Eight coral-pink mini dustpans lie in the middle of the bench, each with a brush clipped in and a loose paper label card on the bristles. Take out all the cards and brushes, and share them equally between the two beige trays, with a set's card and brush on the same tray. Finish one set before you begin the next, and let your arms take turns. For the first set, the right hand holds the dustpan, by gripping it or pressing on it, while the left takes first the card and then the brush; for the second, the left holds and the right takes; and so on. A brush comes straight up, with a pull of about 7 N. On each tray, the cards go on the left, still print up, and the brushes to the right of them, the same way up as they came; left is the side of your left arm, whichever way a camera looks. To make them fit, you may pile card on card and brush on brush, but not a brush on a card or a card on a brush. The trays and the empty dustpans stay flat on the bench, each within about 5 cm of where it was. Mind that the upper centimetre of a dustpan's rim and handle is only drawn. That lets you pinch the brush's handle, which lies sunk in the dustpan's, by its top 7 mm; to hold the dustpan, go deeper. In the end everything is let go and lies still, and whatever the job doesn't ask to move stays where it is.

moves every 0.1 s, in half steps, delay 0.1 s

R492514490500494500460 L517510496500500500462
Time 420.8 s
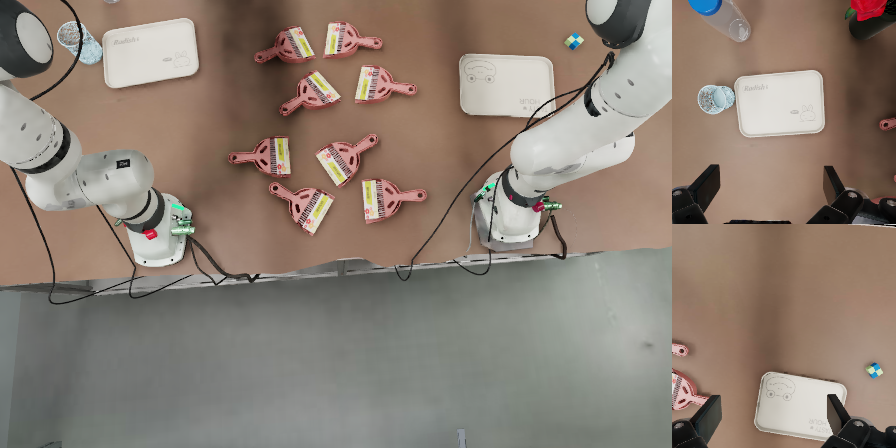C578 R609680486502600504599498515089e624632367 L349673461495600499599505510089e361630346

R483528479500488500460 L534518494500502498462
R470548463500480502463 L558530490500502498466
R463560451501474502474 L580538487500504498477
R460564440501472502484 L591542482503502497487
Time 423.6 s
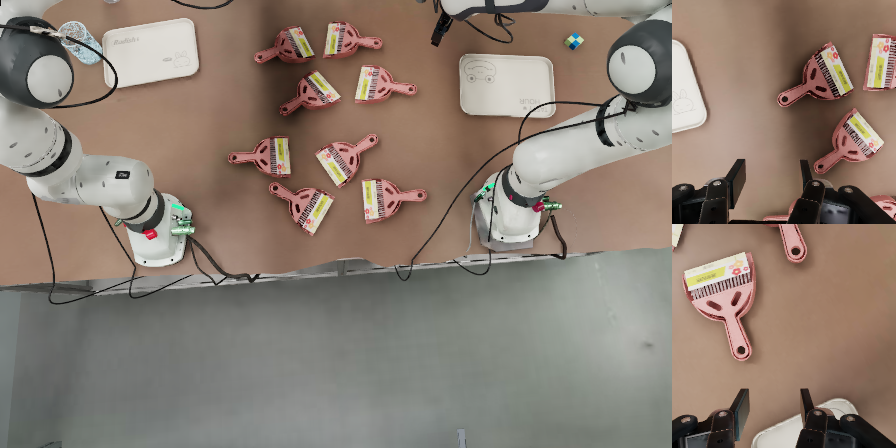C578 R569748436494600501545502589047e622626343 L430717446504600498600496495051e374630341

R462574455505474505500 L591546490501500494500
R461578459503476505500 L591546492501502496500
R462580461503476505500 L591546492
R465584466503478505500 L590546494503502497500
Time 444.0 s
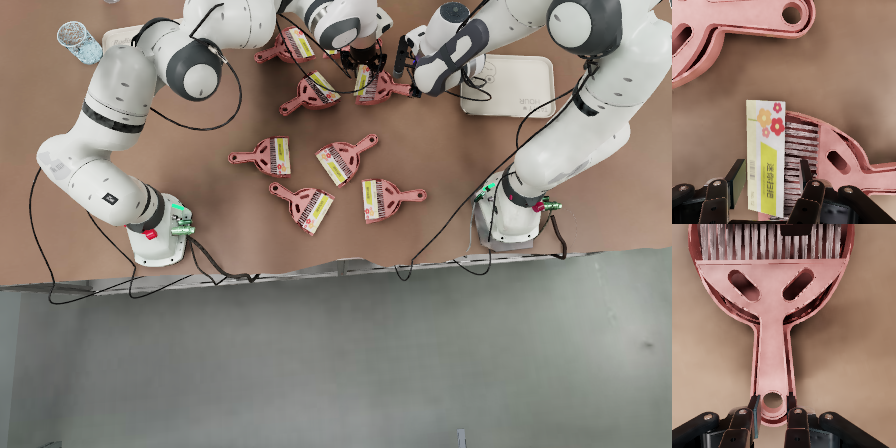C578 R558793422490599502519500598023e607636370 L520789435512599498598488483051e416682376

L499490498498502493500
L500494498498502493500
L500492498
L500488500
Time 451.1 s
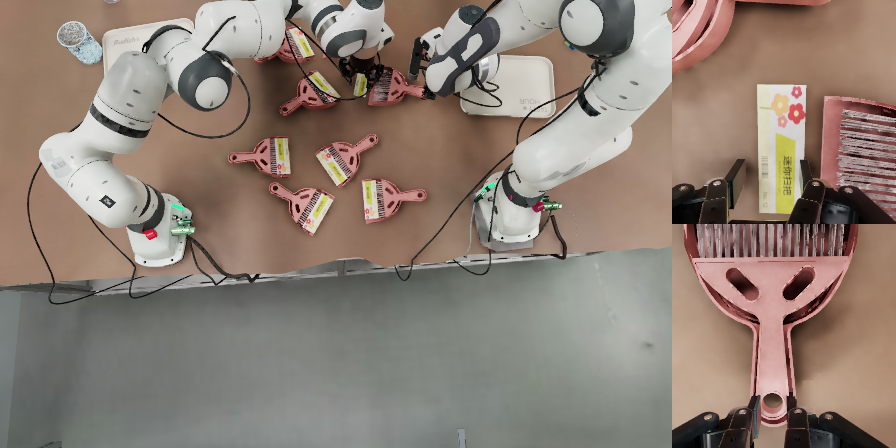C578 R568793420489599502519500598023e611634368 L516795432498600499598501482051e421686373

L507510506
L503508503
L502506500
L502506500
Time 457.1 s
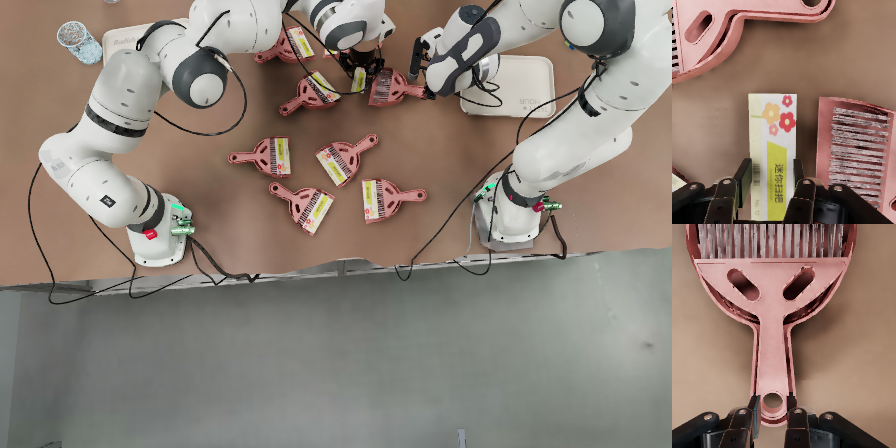C578 R569793420490599502519500598023e611634368 L515789433499600499598501482039e420682373

L507500506
L507500506
L507500506
L507500506
L507500506
L505500505
L505502503
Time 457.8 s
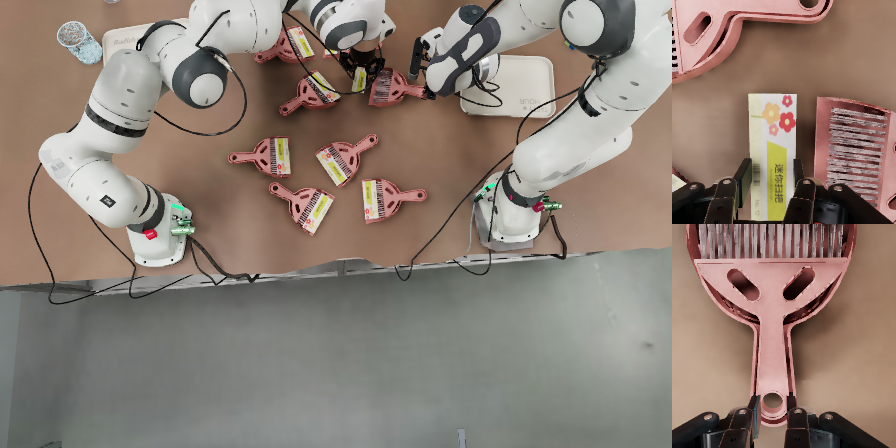C578 R569793420490599502519500598023e611634368 L516788433499600499598501482039e420682372

L503504503
L504504501
L502504500
L500484502
L500466502
L473450510
L447440513500496502500
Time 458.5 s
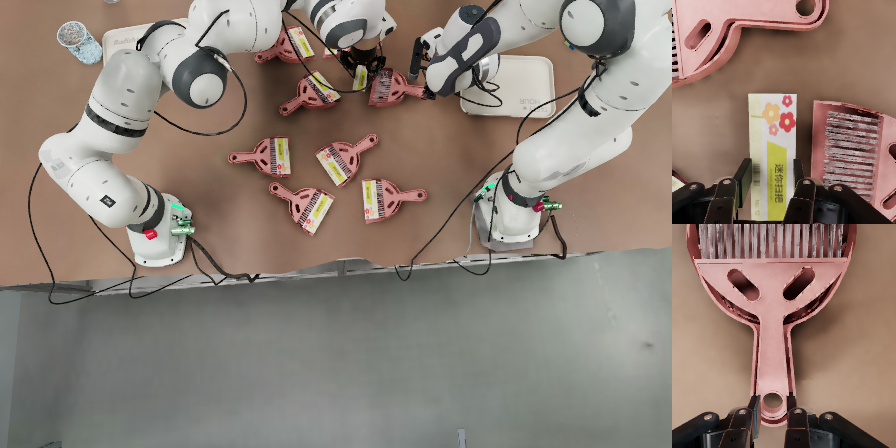C578 R569793420490599502519500598023e611634368 L517787434500600500598500482039e419681373

L431442513
L406458513497494503500
L390476509497496503500
L385488508497496503500
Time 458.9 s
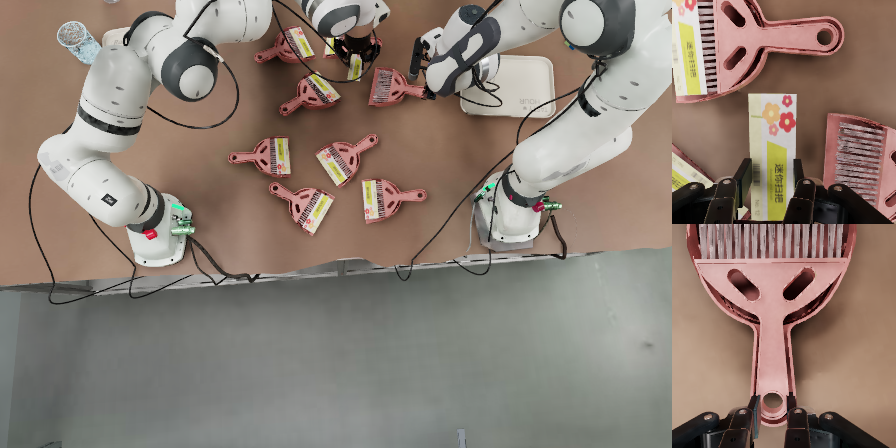C578 R569793420490599502519500598023e611634368 L511780439501600501599499484039e415676373

L381494505497494503500
L382494501498494501500
R493500502 L383492499
R485500502 L381490498500496502500
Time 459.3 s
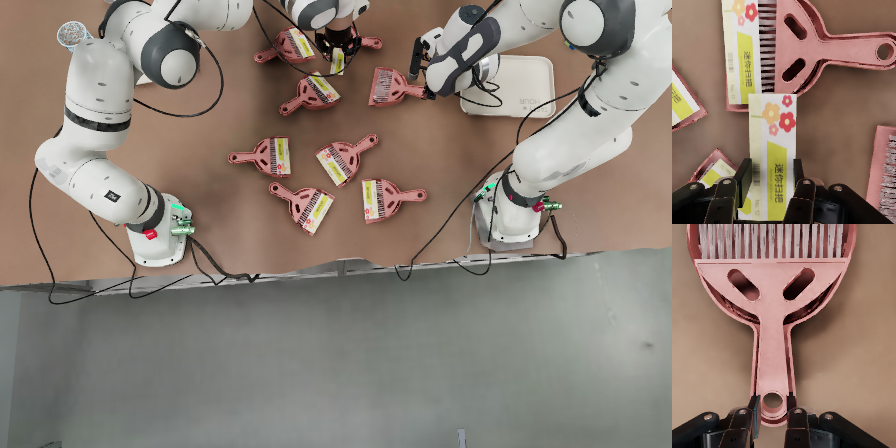C578 R569793420490599502519500598023e611634368 L497780444501600500599499487039e408668375

R478500505 L381488498500494502500
R471500507 L381488496500494502500
R467502508 L381488496
R465502510 L381490496500496502500
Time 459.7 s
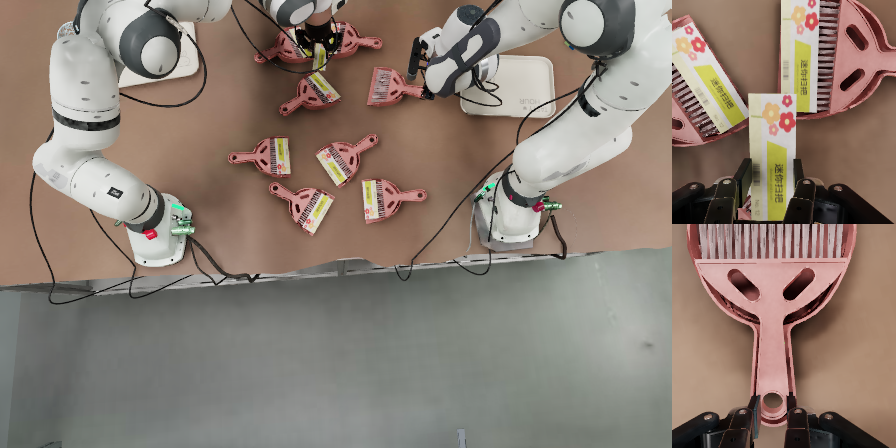C578 R567793420490599502519500598023e611634368 L482780448501600500600499490039e400662375

R466506510 L383490497500494502500
R466508510 L383490497500494502500
R468510511 L384490495
R468512511 L384490495500496502500
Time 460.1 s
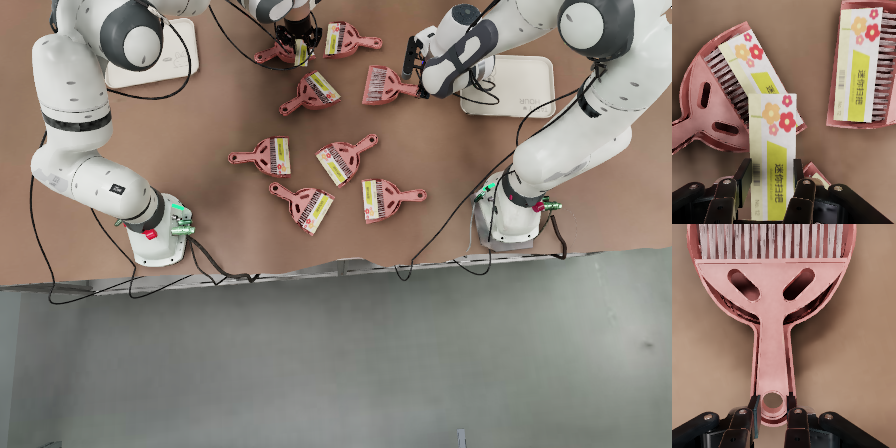C578 R563792421489599503519499598023e610634367 L467780451501600500600499493039e394657375

R470516511 L386490494500494502500
R470516511 L386490494
R477518511 L387492492500494502500
R483518508 L388492492
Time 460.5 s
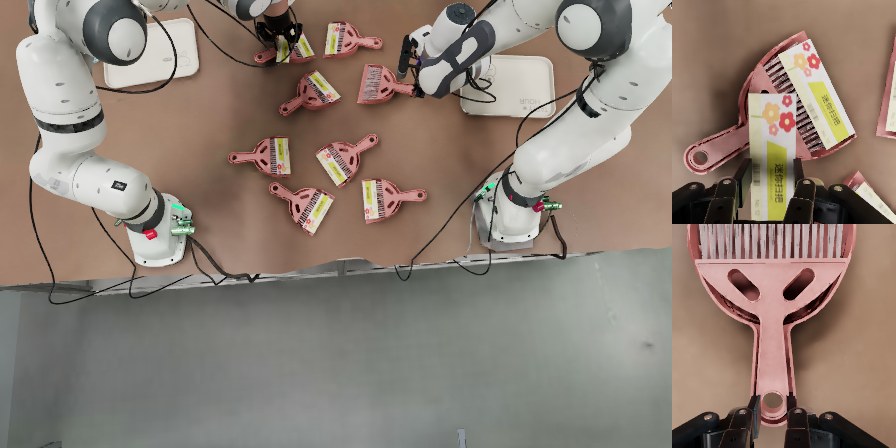C578 R559791421488599504519499598023e609634367 L453780455500600500600500496039e388653374

R490518508 L387492490500496500500
R494518507 L389490488500496500500
R494516507 L389490484500494500500
R494516507 L389490482
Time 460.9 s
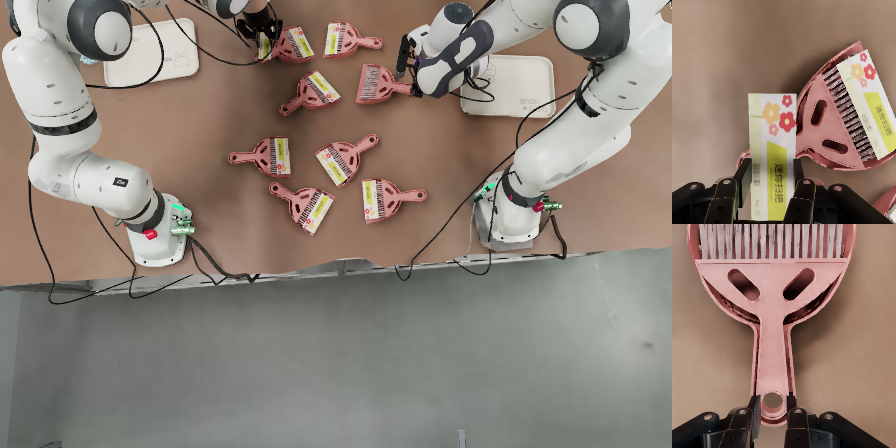C578 R558791422488599503519499598023e608634368 L438780457501600500600499498039e382649373

R495514505 L391490480500494502500
R495512503 L391492480
R498508501 L392492479500496502500
L392492479500496500500
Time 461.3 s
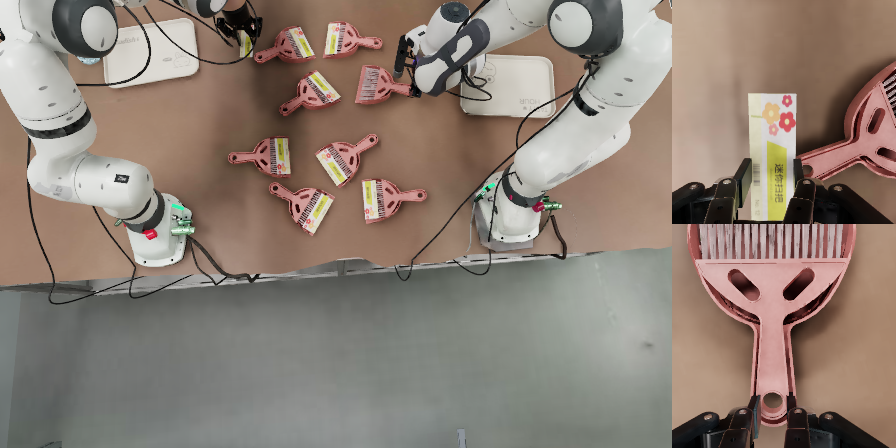C578 R558794422490599502519500598023e607636370 L421780459500600500600500501039e376646371

L392492477500494500500
L392492477
L395492475500494500500
L397492474
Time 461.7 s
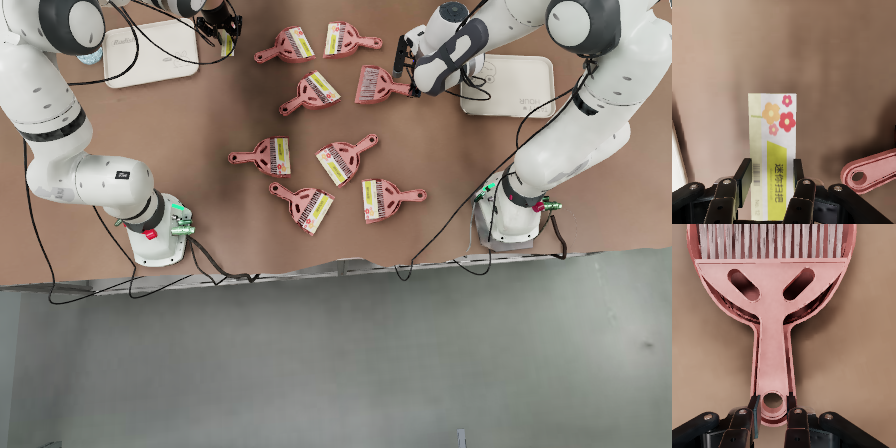C578 R557794423490599502519500598023e607636370 L405780460500600500600500504039e371644370

L397492474500496500500
L398492472498496501500
L398492472498494501500
L400492472
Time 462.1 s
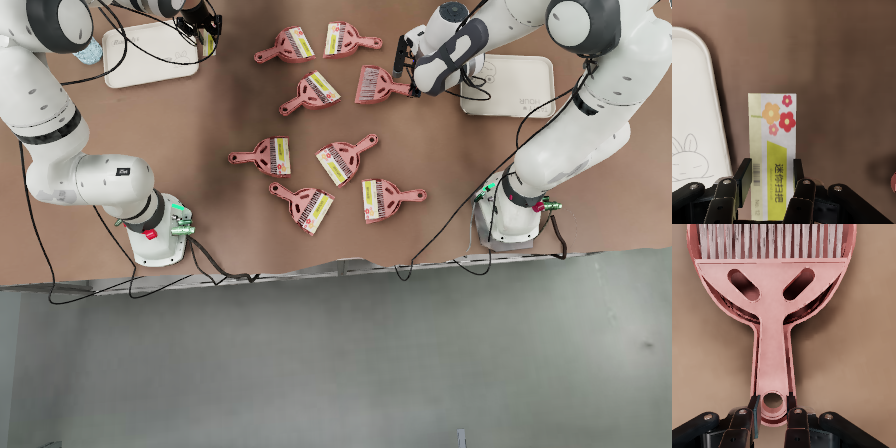C578 R557794423490599502519500598023e607636370 L392780461500600500600500506039e367643368

L400492472500494500500
L402494471
L402494471500496500500
L403494469500496500500
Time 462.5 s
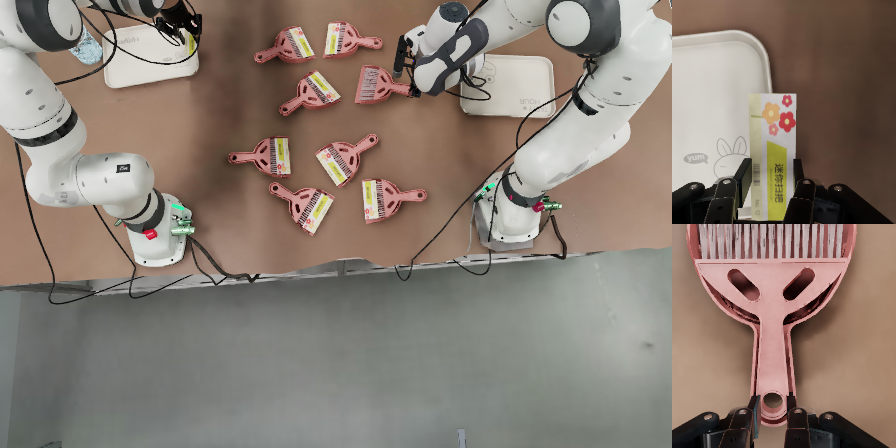C578 R557794423490599502519500598023e607636370 L377780461500600500600500509039e363642367

L403492469498494500500
L405492469
L405492469498494500500
L407494470
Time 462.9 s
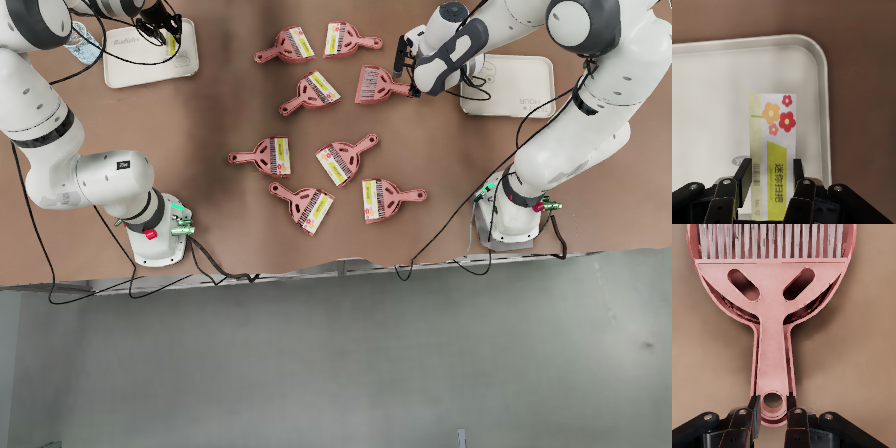C578 R557794423490599502519500598023e607636370 L362780460500600501599500511039e359641366

L407494470498496500500
L408494470498496500500
L408494470498494500500
L410494473
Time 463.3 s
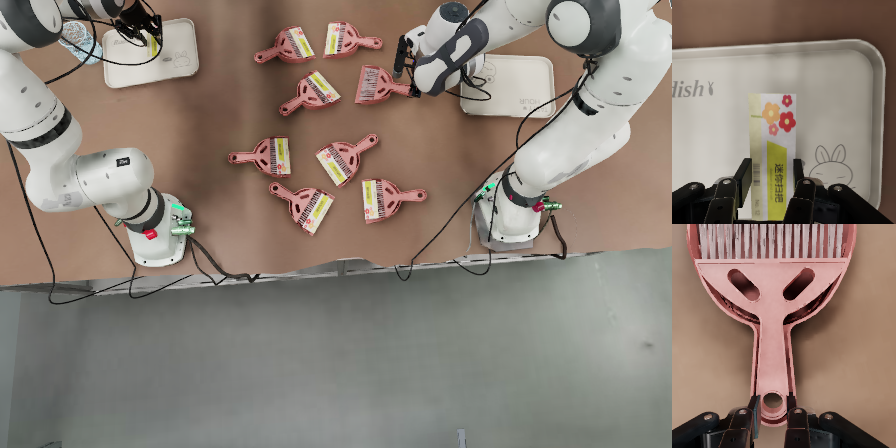C578 R558794422490599501519500598023e607636370 L346780459500600500599500514039e354641365

L411494475500494500500
L410494479
L410496481499496498500
L409498483499496498500
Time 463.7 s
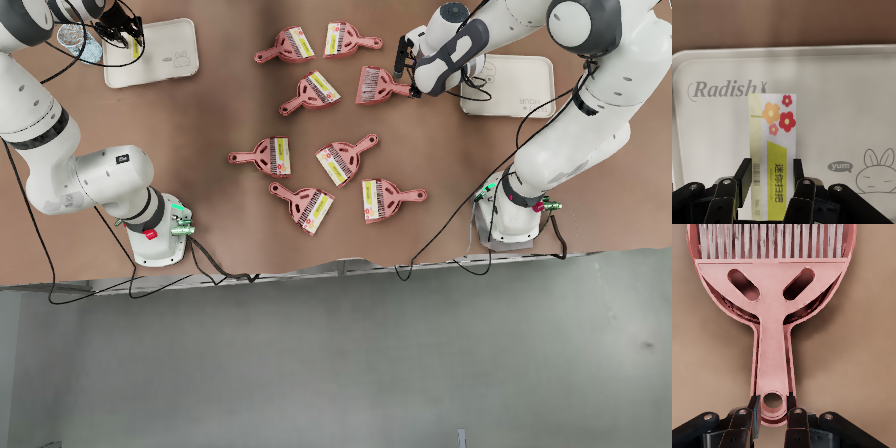C578 R558794422490599501519501598023e607636370 L332779457499600501599501517039e350641365

L419518485
L429540486497496497500
L457564489
L481580495
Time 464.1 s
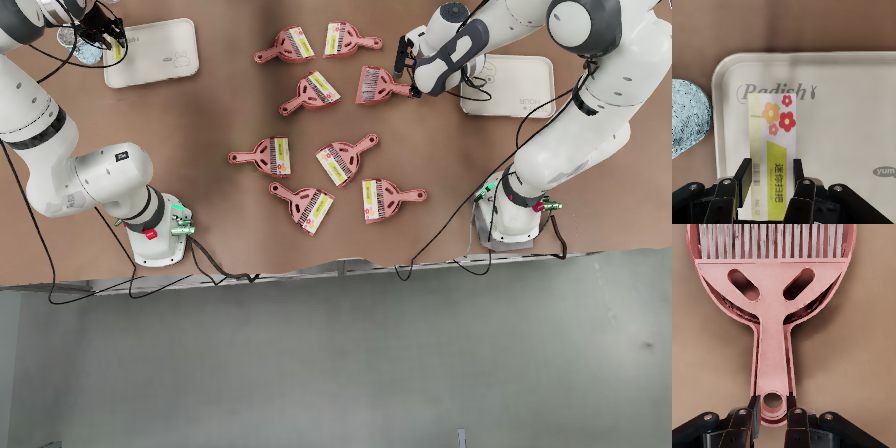C578 R558794422490599501519501598023e607636370 L317781456499600501598501519039e346643365

L499576498
L504564499
L504540499
L502520499
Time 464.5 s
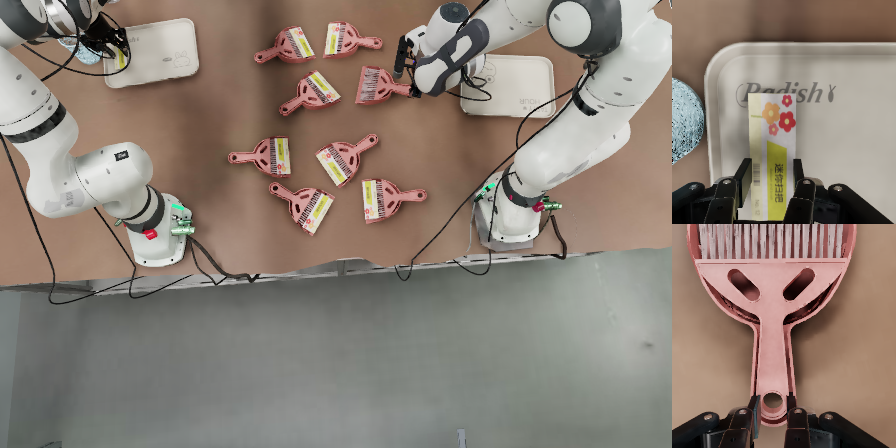C578 R558794422490599502519500598023e607636370 L317790456500600501598500519039e344647369

L502508499
L503504497
L503504497498500500510
L503504495498500500510
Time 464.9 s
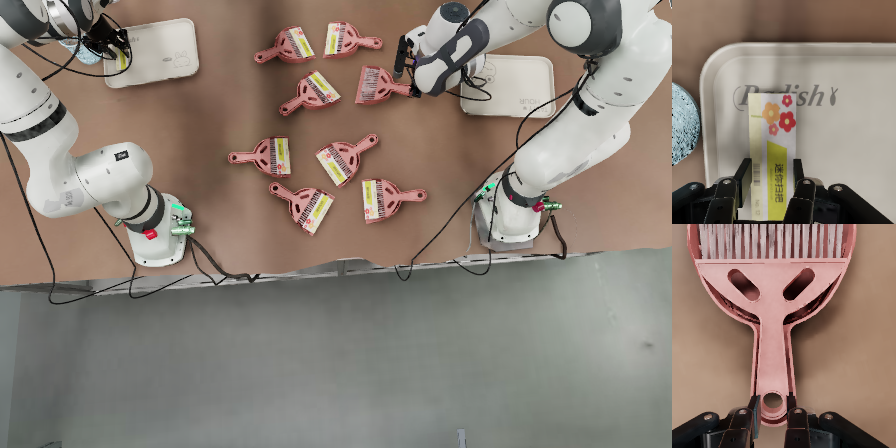C578 R558793422490599502519500598023e607636370 L317792456500600501598500519042e343648371

L503504495498500500508
L503502495
L501502496
hold
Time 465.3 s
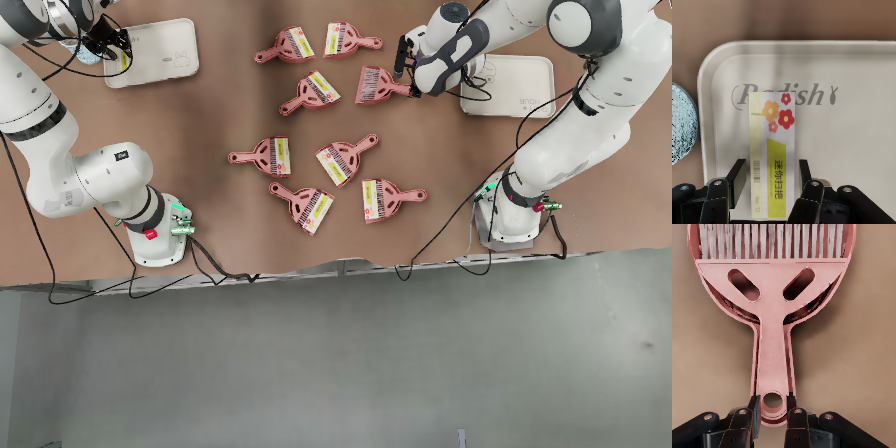C578 R558793422490599502519500598023e607636370 L317792456500600500598499519050e343648370

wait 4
L500468498
L500440498
L501440496
L501426496
L504426493
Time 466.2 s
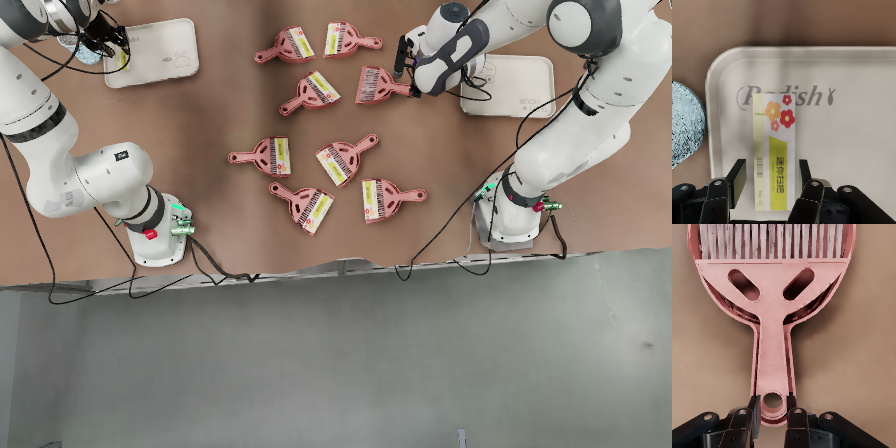C578 R558793422490599502519500598023e607636370 L317788456500600500598500519050e344646369

L504428491
L506436491
L507446489
L509456490
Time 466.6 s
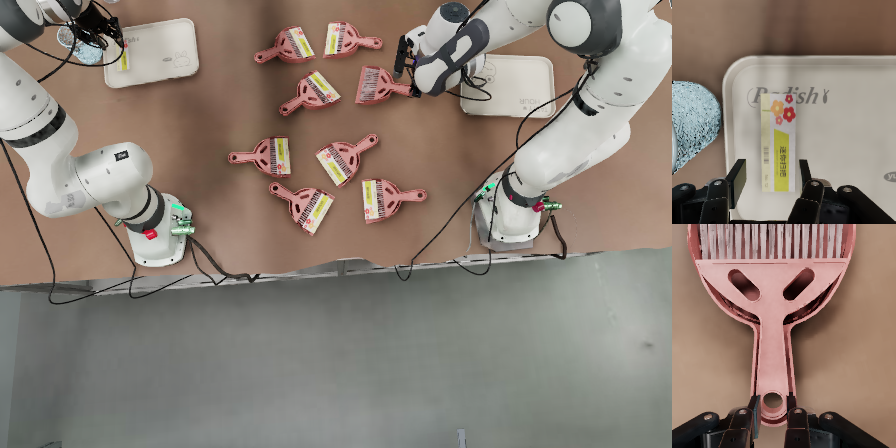C578 R558793422490599502519500598023e607636370 L316779457500600500598500519050e346643365

L509462490
L509466490
L509468490
L507468489
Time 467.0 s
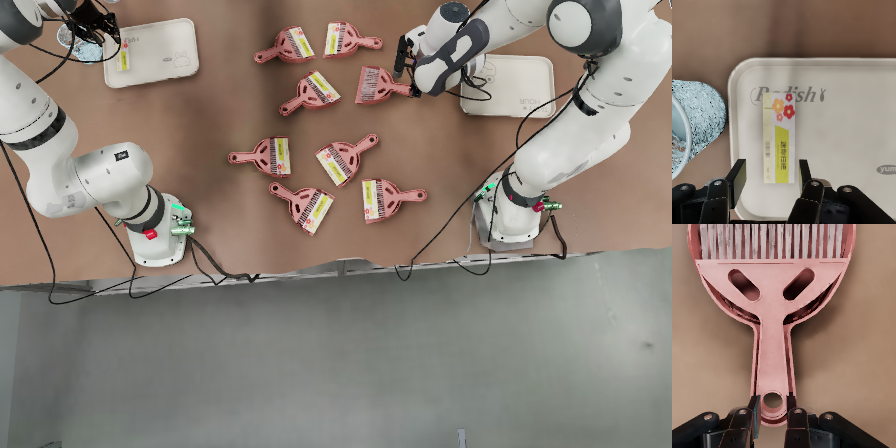C578 R558793422490599502519500598023e607636370 L316775457500600500598500519050e347641363

L507466489
L506472491
L506476491
L506482491
